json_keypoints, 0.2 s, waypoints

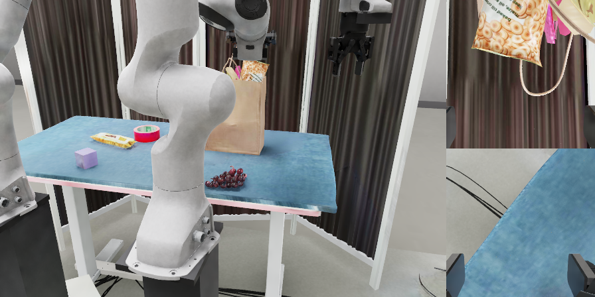R 418 -592 327, 0 1 -100, -65 76 1, 70. L 468 -303 391, 92 19 -34, -19 98 1, 85. Camera -652 -537 504, 89 26 -37, 28 -96 0
{"right": {"points": [418.0, -593.1, 447.4, 446.8, -626.2, 327.0, 388.3, -558.1, 327.8]}, "left": {"points": [357.6, -325.1, 432.4, 458.0, -251.6, 391.9, 478.3, -354.3, 390.8]}}

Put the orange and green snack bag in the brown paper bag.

{"done": true}
